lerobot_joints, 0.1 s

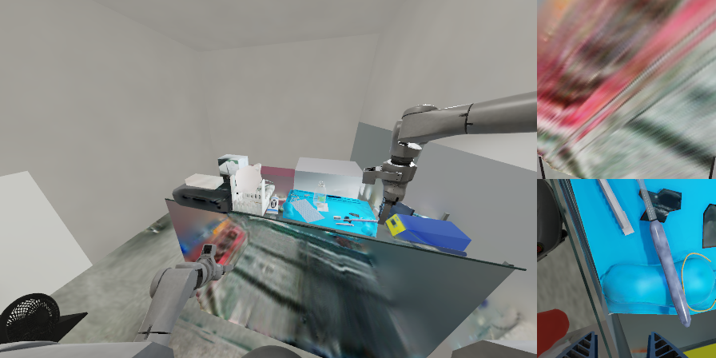R joints 65 -60 -141 -99 36 -60 63, 381 -431 98, 6 -10 -99, 82 -56 11, 36. L joints 84 3 -3 -120 -2 66 -2, 391 259 -204, 65 0 -76, 0 -100 0, 119. Base. Camera -110 24 490, 91 0 -41, 0 -100 0
{"right_j1.pos": 64.6, "right_j2.pos": -60.0, "right_j3.pos": -140.8, "right_j4.pos": -99.0, "right_j5.pos": 36.2, "right_j6.pos": -60.2, "right_j7.pos": 62.7, "right_grip.pos": 30, "left_j1.pos": 83.8, "left_j2.pos": 2.9, "left_j3.pos": -2.9, "left_j4.pos": -120.1, "left_j5.pos": -1.6, "left_j6.pos": 65.6, "left_j7.pos": -2.4, "left_grip.pos": 99, "forward.pos": 0.0, "left.pos": 0.0, "turn_left.pos": 0.0}

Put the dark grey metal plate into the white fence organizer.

{"right_j1.pos": 64.6, "right_j2.pos": -60.0, "right_j3.pos": -140.8, "right_j4.pos": -99.0, "right_j5.pos": 36.2, "right_j6.pos": -60.2, "right_j7.pos": 62.7, "right_grip.pos": 30, "left_j1.pos": 83.8, "left_j2.pos": 2.9, "left_j3.pos": -2.9, "left_j4.pos": -120.1, "left_j5.pos": -1.6, "left_j6.pos": 65.6, "left_j7.pos": -2.4, "left_grip.pos": 99, "forward.pos": 9.6, "left.pos": -2.9, "turn_left.pos": 0.4}
